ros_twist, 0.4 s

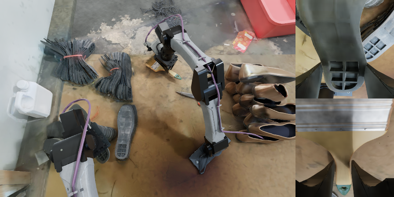R 430 -347 40, 8 7 -99, 18 -98 -5, 23. L 303 143 167, 20 4 -98, -3 -100 -5, 55. Camera 167 13 821, 25 -21 -95, -64 -77 0

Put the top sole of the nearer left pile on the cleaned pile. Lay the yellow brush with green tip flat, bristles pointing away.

right_twist: {linear: {x: 0.062, y: 0.117, z: 0.000}, angular: {x: -0.02, y: -0.02, z: -0.47}}
right_gripper: {position: 0.000}
left_twist: {linear: {x: -0.034, y: -0.059, z: -0.018}, angular: {x: 0.04, y: 0.11, z: -0.44}}
left_gripper: {position: 0.014}
